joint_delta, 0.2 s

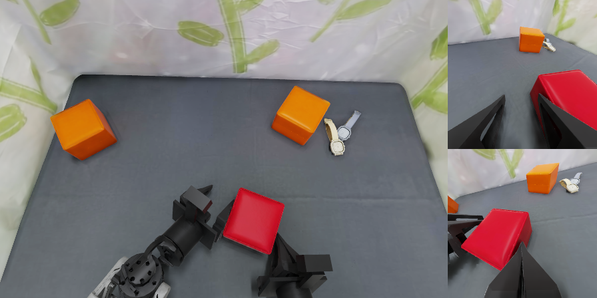R joints 28 -23 25 114 -32 -7 -29, 395 -127 56, 88 8 -46, -3 -98 -22, 0. L joints -9 19 -30 -99 14 18 9, 485 -14 49, 68 -60 -41, -62 -78 11, 57. Torso joints -240. Base. Camera 389 -17 552, 38 -2 -92, -3 -100 1

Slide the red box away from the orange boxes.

R524478499514506504529500 L454498506466490496456501 B500500500
